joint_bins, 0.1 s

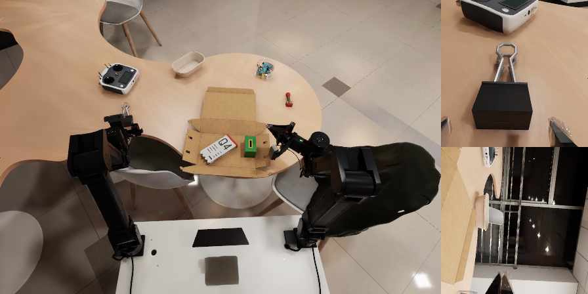R joints -6 93 26 70 -54 -90, 371 -204 172, 66 75 0, -1 0 100, 0. L joints 11 117 46 55 2 0, 498 408 49, 93 18 -33, 19 -98 0, 72. Camera -145 12 875, 53 -3 -85, -5 -100 1

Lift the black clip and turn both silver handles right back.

138 127 126 128 139 127 0 128 134 133 129 128 128 211
